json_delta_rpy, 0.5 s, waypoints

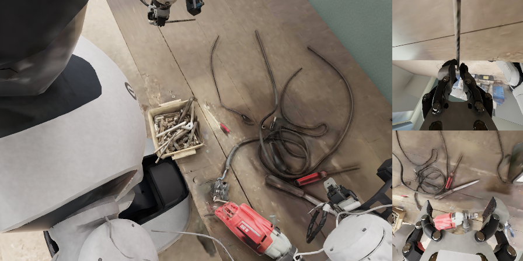R 460 -348 220, 55 14 -82, 26 -97 1, 120. L 290 371 115, -17 31 -94, -28 -93 -25, 6. Camera 145 -233 775, 14 30 -94, 91 -42 0

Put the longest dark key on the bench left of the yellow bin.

{"left": {"position": {"x": 26.1, "y": 76.9, "z": -6.9}, "rotation": {"roll": 3.2, "pitch": -0.2, "yaw": 1.4}, "grip": 0.00}}
